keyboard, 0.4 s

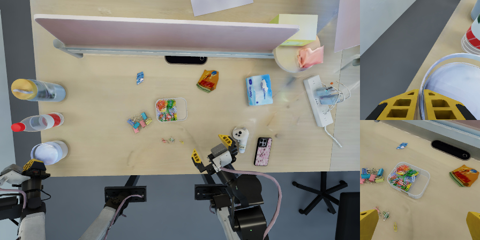R 131 513 -139, -40 60 69, 87 1 50, 94. L -591 667 -242, -38 59 71, 88 0 48, 3. Camera 762, 6 99 -10, 100 -6 0

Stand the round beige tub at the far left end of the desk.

L> x3
